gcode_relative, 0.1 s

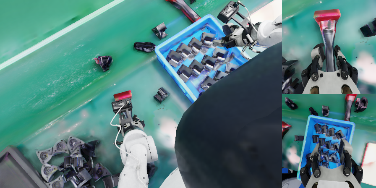R 387 -421 198, 63 21 -75, 23 -97 -8, 61. L 354 6 37, 55 -19 -81, -33 -94 0, 31. Camera 172 79 992, 24 -17 -95, -57 -82 0

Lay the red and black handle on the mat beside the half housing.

T1 G91 G1 X-0.8 Y3.7 Z-3.9 A0.1 B0.3 C1.1 S61.2
T2 G91 G1 X0.0 Y0.0 Z0.0 A0.0 B0.0 C0.0 S0.0
